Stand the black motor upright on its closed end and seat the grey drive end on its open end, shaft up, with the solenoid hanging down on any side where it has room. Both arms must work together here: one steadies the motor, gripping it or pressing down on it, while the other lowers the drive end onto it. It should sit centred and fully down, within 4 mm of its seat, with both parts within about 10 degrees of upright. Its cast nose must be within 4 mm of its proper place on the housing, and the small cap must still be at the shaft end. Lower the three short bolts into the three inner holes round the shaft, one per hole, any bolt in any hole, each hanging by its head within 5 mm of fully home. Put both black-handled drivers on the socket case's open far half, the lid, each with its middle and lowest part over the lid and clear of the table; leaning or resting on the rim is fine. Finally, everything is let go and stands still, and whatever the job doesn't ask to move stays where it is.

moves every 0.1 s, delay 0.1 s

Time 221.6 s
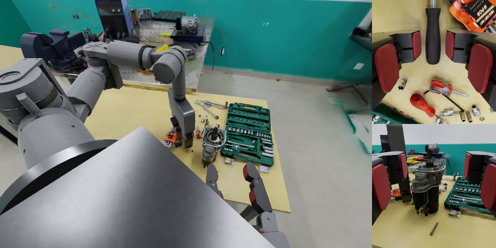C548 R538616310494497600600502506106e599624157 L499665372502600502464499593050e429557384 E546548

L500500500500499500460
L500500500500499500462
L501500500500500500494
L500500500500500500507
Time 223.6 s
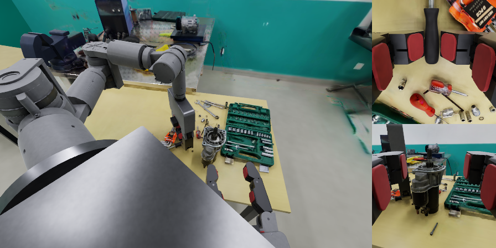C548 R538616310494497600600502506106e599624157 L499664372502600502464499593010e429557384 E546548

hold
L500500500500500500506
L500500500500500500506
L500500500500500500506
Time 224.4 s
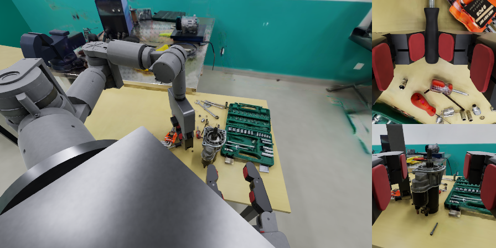C548 R538616310494497600600502506106e599624157 L499664372502600502465499593008e429557384 E546548

L500499500500500500506
L500500500500500500506
L500500500500500500506
L500500500500500500506
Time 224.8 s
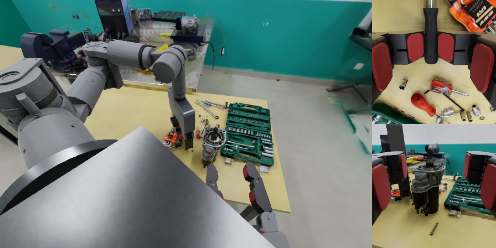C548 R538616310494497600600502506106e599624157 L499664371502600502464499593007e429557384 E546548

L500500500500500500506
L500500499500500500505
L500500499500500500506
L500500500500500500506
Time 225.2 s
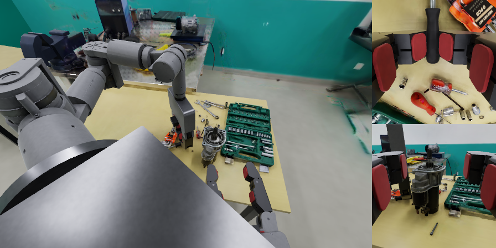C548 R538616310494497600600502506106e599624157 L499664372502600502464499593007e429556384 E546548

hold
L501498500
L501497500500500500506
L501499500500500500506
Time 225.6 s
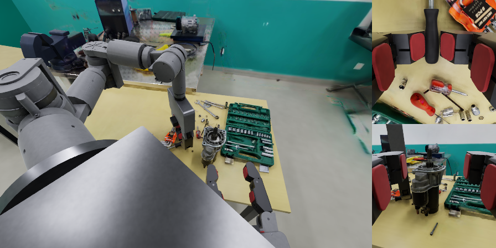C548 R538616310494497600600502506106e599624157 L499663371502600502464499593009e429556384 E546548

L500499500
L499497500500500500506
L499498500
hold
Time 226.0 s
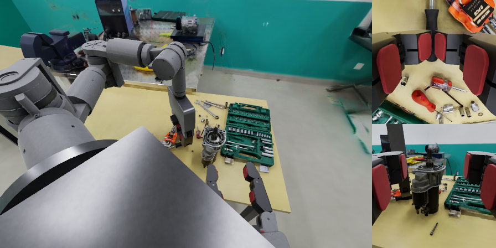C548 R538616310494497600600502506106e599624157 L499662372502600502464499593006e429556384 E546548

hold
hold
hold
L500500499500500500506
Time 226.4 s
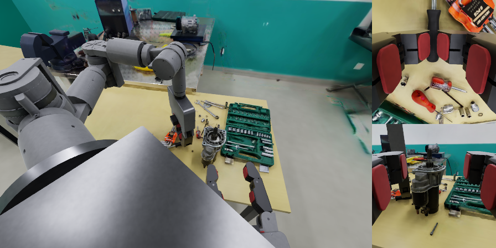C548 R538616310494497600600502506106e599624157 L499662372502600502464499593013e429555384 E546548

L500500499500500500506
L500500500500500500506
hold
L501500500500500500506
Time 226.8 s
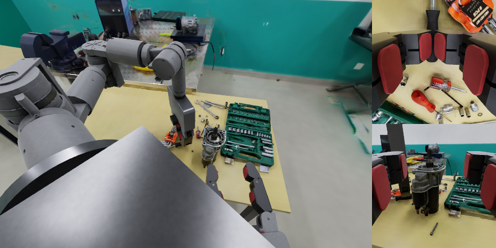C548 R538616310494497600600502506106e599624157 L499662372502600502464499593006e429555384 E546548

L501499500500500500506
L500500500500500500505
Le499505500
hold
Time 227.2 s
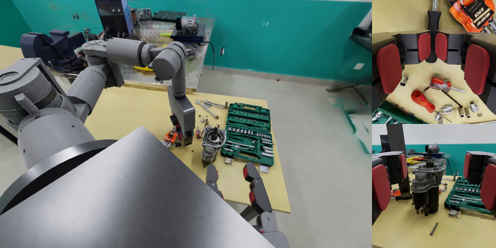C548 R538616310494497600600502506106e599624157 L499662371502600502464499593009e429556384 E546548

hold
hold
hold
L500500500500500500506
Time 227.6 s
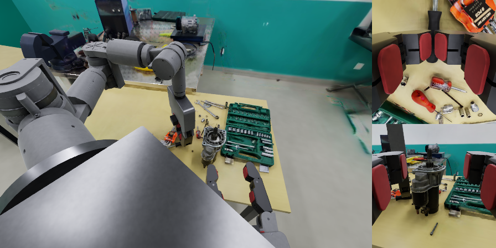C548 R538616310494497600600502506106e599624157 L499662372502600502464499593006e429557384 E546548

L500500500500500500506
L500500500500500500506
L500500500500500500506
hold
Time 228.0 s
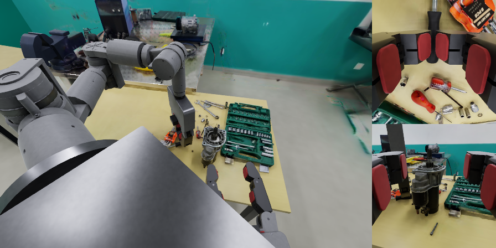C548 R538616310494497600600502506106e599624157 L499662372502600502464499593007e429557384 E546548

hold
hold
hold
hold
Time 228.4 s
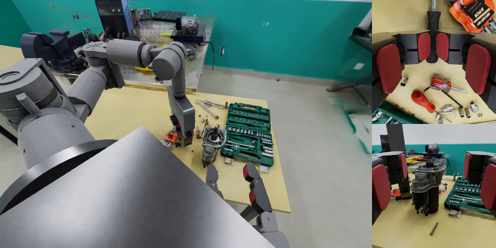C548 R538616310494497600600502506106e599624157 L499662372502600502464499593010e429557384 E546548

hold
hold
L499500500500500500506
L500499500500500500506
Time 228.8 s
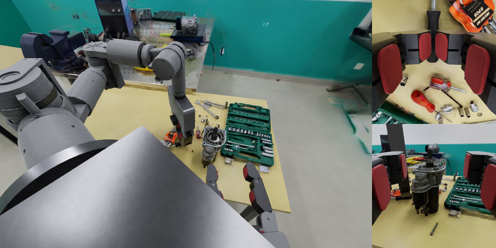C548 R538616310494497600600502506106e599624157 L499662372502600502464499593007e429557384 E546548

L500502500500500500506
L500503499500500500506
L500503500500500500506
L500502500500499500495
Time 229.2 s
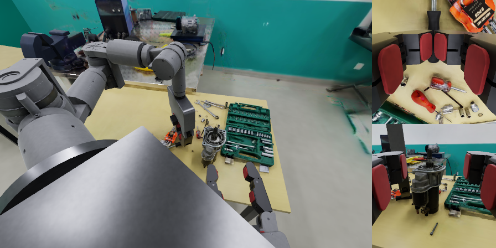C548 R538616310494497600600502506106e599624157 L499662372502600502464499593005e429557384 E546548

L500500500500500500504 B500500500
L500500500500500500506
L502498500500500499506
L500499500500500500506
